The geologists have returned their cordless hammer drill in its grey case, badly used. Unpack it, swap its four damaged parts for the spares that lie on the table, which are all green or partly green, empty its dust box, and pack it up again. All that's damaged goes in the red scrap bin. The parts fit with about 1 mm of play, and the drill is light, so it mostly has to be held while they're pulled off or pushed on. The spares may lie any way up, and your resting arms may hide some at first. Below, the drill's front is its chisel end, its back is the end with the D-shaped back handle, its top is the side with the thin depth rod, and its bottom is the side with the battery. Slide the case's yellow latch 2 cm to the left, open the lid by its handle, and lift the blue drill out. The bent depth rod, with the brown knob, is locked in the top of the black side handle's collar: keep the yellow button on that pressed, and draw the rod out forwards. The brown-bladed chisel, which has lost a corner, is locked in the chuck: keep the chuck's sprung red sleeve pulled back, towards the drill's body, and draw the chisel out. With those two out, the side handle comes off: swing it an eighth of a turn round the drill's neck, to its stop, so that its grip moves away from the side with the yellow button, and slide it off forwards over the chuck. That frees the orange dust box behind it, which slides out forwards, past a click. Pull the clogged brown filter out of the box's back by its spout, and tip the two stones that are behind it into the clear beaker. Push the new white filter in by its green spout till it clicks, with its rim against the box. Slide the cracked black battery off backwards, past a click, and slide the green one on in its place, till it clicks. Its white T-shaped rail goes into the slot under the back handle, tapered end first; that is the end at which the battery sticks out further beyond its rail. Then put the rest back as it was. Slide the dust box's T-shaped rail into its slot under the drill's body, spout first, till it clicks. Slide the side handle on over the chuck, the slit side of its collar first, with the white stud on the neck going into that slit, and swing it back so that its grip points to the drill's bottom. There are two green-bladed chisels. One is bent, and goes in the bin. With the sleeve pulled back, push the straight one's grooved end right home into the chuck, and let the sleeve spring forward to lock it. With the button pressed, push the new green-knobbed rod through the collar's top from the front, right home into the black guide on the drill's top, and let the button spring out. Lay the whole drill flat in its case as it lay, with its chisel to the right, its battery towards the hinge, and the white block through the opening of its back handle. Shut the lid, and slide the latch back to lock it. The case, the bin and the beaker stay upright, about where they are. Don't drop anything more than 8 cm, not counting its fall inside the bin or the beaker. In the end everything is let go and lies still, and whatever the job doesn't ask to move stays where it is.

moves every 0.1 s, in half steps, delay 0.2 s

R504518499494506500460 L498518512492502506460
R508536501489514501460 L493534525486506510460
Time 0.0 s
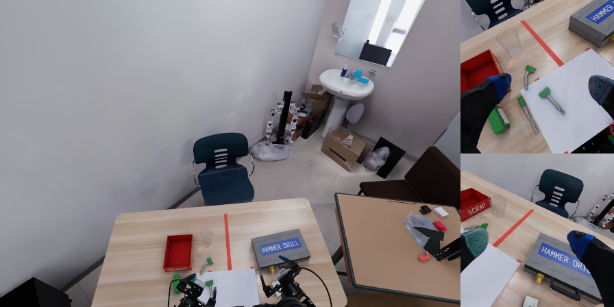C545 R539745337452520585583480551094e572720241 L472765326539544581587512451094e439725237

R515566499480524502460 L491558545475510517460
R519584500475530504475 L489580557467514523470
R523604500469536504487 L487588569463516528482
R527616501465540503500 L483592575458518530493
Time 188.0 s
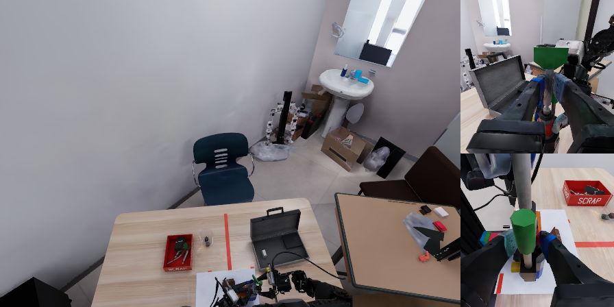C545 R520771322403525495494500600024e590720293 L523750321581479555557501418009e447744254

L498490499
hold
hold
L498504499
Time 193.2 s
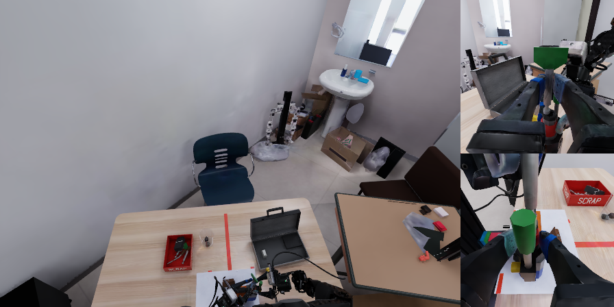C545 R520771322403525495494500600024e590720293 L522751322580476555557500418009e447744255

L503484499496500507491
L503478499499502504491
L501482498
L498490499
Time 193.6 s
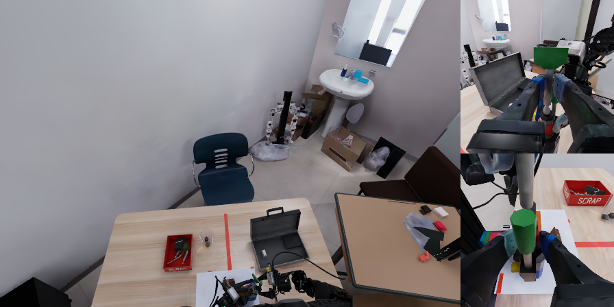C545 R520771322403525495494500600024e590720293 L523750321581481555556500417009e447743254

L500496500
L500496500
L500496500
L500496500
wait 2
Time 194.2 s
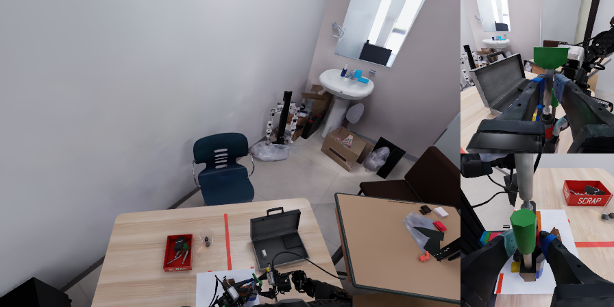C545 R520771322403525495494500600024e590720293 L523749321581481555556500417009e446743254

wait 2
L498506499
L499512497
L499512497
L498514499
L500514500
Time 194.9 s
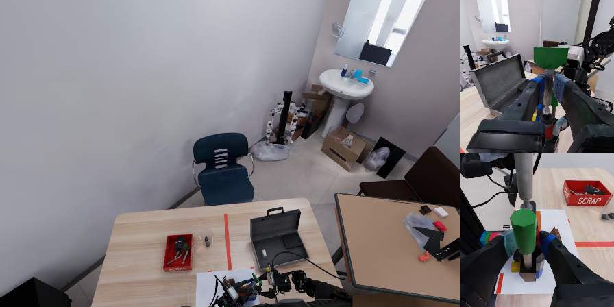C545 R520771322403525495494500600024e590720293 L523749321581481555556500417009e446743254

L500512500
L503512499
L502518501
L502518501
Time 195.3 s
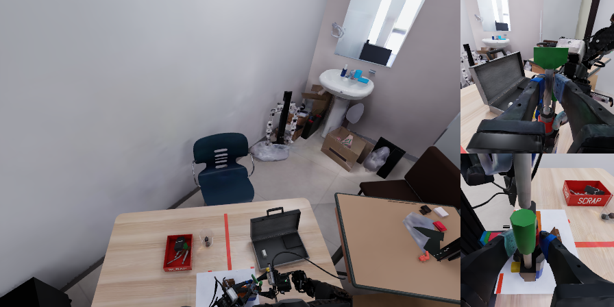C545 R520771322403525495494500600024e590720293 L522751321581480555556499417009e446743254

L502524501
L502530501498498506491
L502532501496500507491
L502536501495500509491
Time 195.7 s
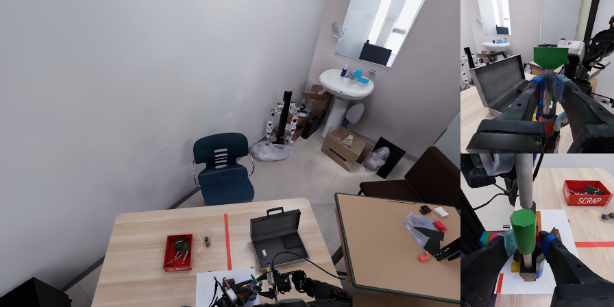C545 R520771322403525495494500600024e590720293 L522751321580477555556500417009e447744254

L500532500496500507491
L500526500
L500522500
L500522500
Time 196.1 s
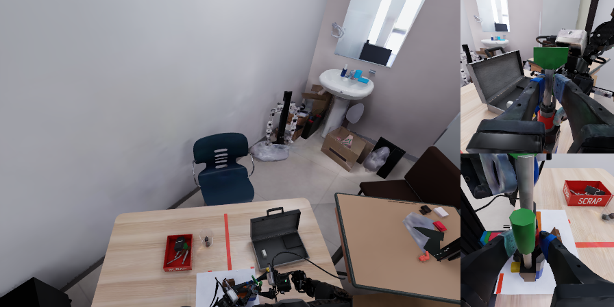C545 R520771322403525494494500600024e590720293 L523756321581480555556499417009e448744255

L500522500
L500526500
L500528500
L500528500
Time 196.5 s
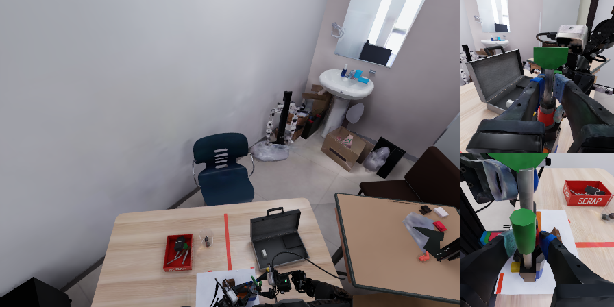C545 R520771322403525494494500600024e590720293 L523757321581478554556499417009e448745256

L502528501498498506491
L501530503498498506491
L499532502498498506491
L499534502497498508491
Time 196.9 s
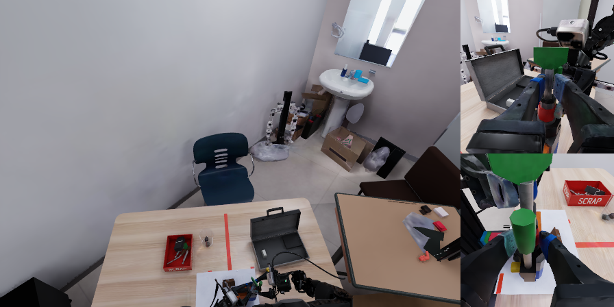C545 R520771322403525494494500600024e590720293 L522759321581478555556499417009e449745256

L500500500500500500491
L500500500500500500491
hold
hold
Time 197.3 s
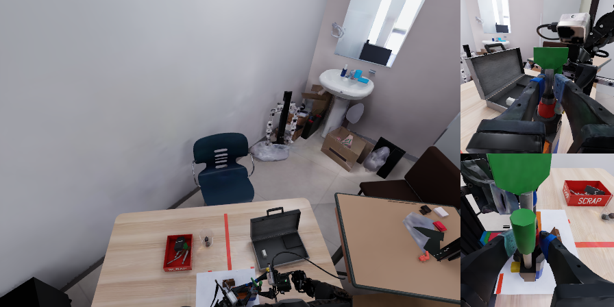C545 R520771322403525494494500600024e590720293 L522760321581477555556499417009e449745257

hold
R500496500
R500490500
R500486500
R500484500
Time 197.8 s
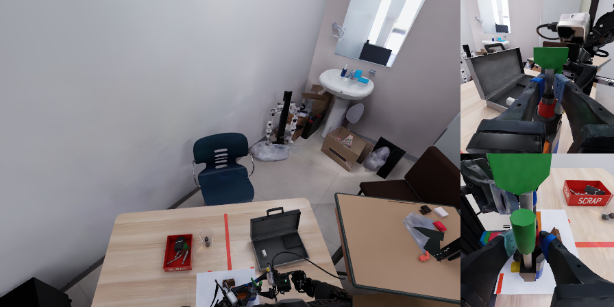C545 R520771322404526494494500600024e590719292 L522760320581477555556499417009e449745257

R500484500499500504527
R500488500499500504527
R496482501499502508519
R487478500498500512500
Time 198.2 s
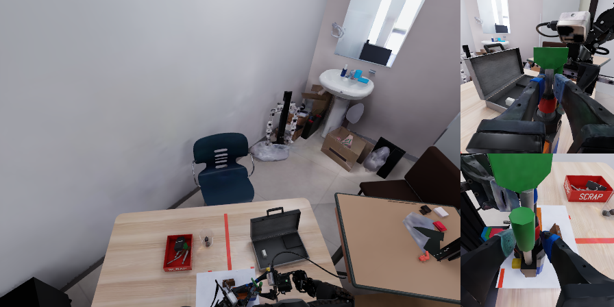C545 R522772321405531494494499600047e591718292 L522760320580477555556499417009e449745257

R489476501498500512500 L500496500
R487476500497500514500 L501492498
R490482499499500510500 L501488498
R494490498 L500486500
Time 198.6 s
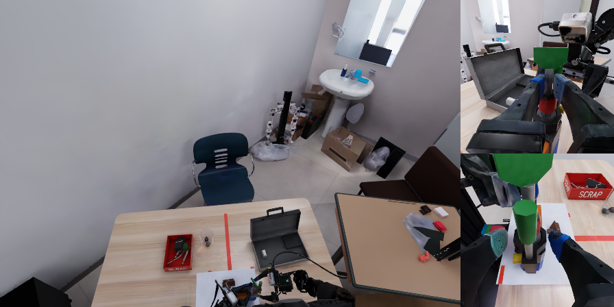C545 R522771321405529495494499600049e591718292 L523760321581478555556499417009e449745257

R496492501 L501486498
R496494501 L501486498
R498496499 L500488500
L498488499
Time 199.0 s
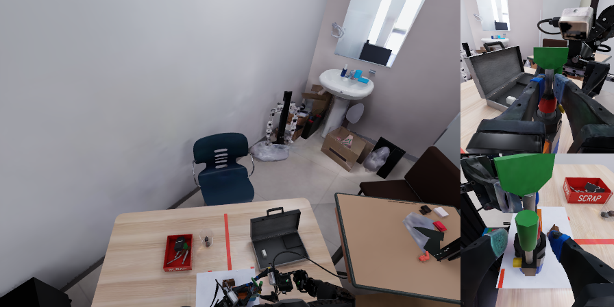C545 R522770321404528495494499600049e591718292 L523760321581480555556500417009e449745257

L498488499
L500488500
L500488500
L500490500
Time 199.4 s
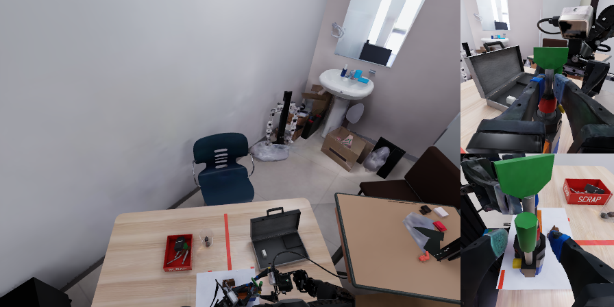C545 R522770321404528494494499600049e591718292 L523760320581480555556500417009e449745256

L500494500
L500494500
L500494500
L500494500
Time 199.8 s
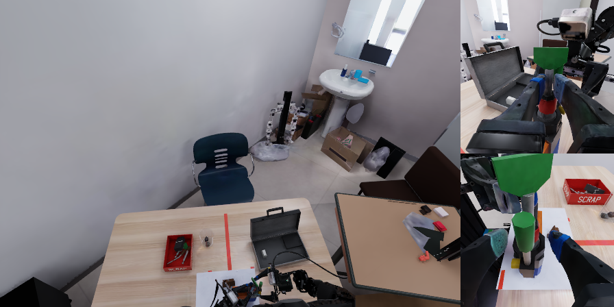C545 R522770321404527494494499600049e591718292 L523760320581480555556500417009e449745256

L500496500
hold
hold
hold
hold
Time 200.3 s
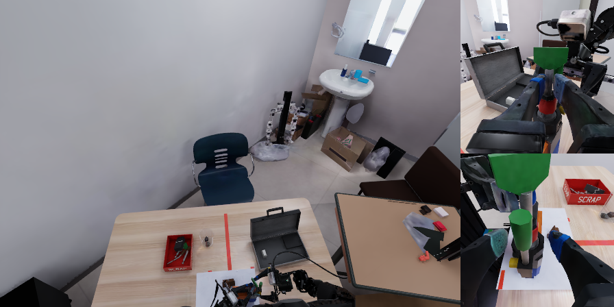C545 R522770321404527494494499600049e591717292 L523760320581479555556499417009e448745256

R518496502 L500506500
R539490503 L500512500
R566488504 L500512500499500502514
R584488508 L502510501499500502514
R571490508 L502510501499500504511
R553496505 L502514501
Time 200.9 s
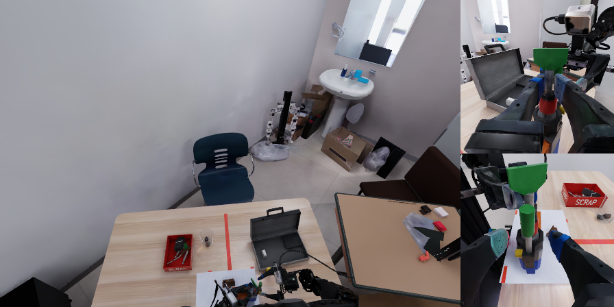C545 R531765322403524494494499600049e593714291 L522759320580476554556499417020e449745256

R527500501 L484520486496500505500
R515504501 L467526474496500505500
R506504500 L446532467494506513500
R504506499 L436538465490510522500
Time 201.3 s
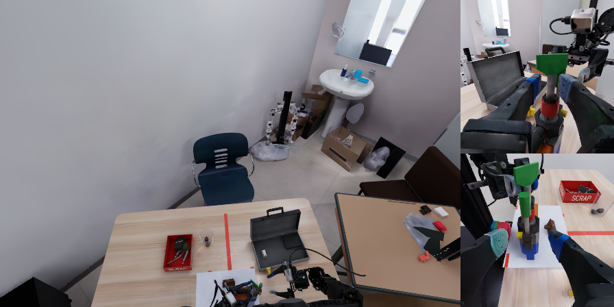C545 R537764323403525495494499600049e594711290 L521759319580475554556500417021e447744256

R504506499 L441540482484522541540
R504506499 L453540496479532554540
R503504499 L454536510479536561527
L455534514481536563507
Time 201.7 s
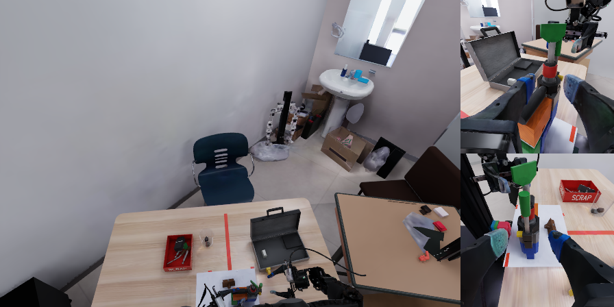C545 R538765323404526495494499600049e594711290 L508767314590501544543502410054e435737256

L454536512481536563500
L454536512483536562500
L466536512487530550500e477488566
L481534513491522539500e488494566
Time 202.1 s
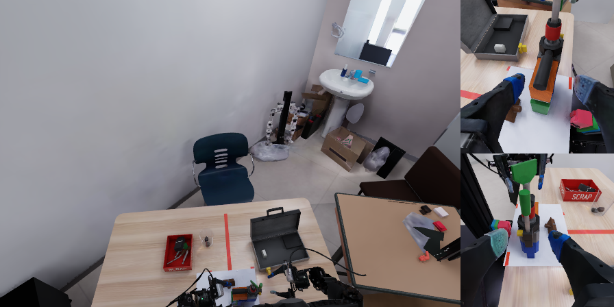C545 R538765323404526495494499600049e594711291 L500774316588544517519500402061e426732265

L503538503494512523500
L516536501498504512500
L513524500
L500518500e498498512
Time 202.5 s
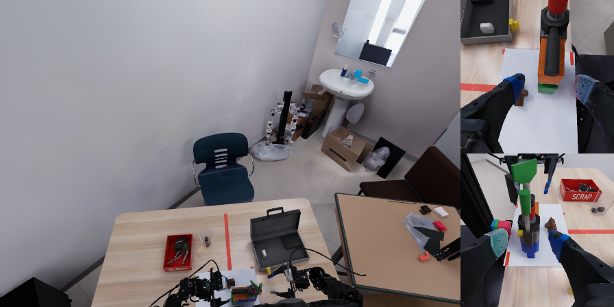C545 R538765323404526495494499600049e594711291 L500777318582556507509500400061e425732274

L493514502e494492511
L490512499
L490510499
L492510499
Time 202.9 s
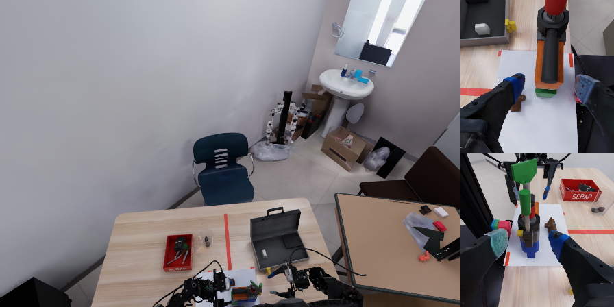C545 R538765323404526495494499600049e594711291 L502779318582557506508499400061e426734275

L494508500
L494506500
L496504499
hold
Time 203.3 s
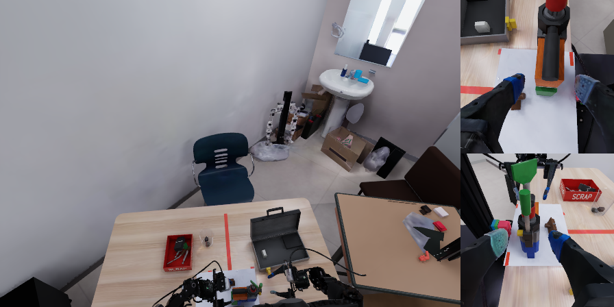C545 R538765323404526495494499600049e594711291 L501780318581558507509499400061e426733275

hold
hold
hold
R499514502510506497540 L511508499501506498500
R499528504520512496540 L523514501502512494500
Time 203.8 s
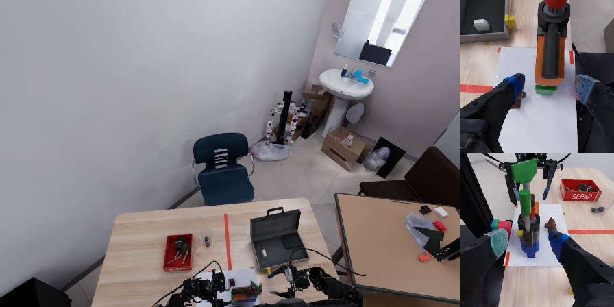C545 R538765323404526495494499600049e594711290 L501780318581558507509499400061e426734276

R494546504535520495531 L535518502500510494500
R494556506545524492512 L539518503499506496500e516512535
R490556503549526492500 L540520501e513508536
R492550506551530492500 L539520505
